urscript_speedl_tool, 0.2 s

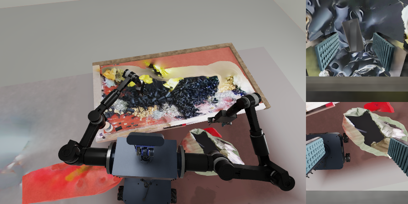R 453 1062 386, -2 100 4, 100 2 -9, 84. L -71 1262 774, 11 95 28, 25 -30 92, 51. Camera 1429, 1 88 47, 100 -1 0

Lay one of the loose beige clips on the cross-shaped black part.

speedl(in_tool([0.000, 0.000, 0.000, 0.00, 0.00, 0.00]), a=5) # right
rq_move(0) # right
speedl(in_tool([0.006, 0.008, -0.054, 0.00, 0.00, 0.00]), a=5) # left
rq_move(97) # left
